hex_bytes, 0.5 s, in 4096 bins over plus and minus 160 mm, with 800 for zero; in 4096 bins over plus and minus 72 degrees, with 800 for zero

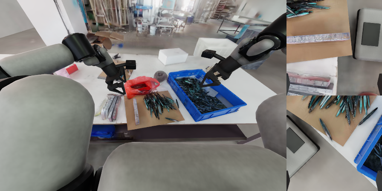R 317 275 371, -26 93 24, 71 1 71, 89. L -85 319 365, 42 91 4, 9 0 -100, 89. Base. Camera 676, 3 72 69, 100 -4 0

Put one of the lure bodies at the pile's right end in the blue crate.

80080080080080080002880080080080080080001192288D800
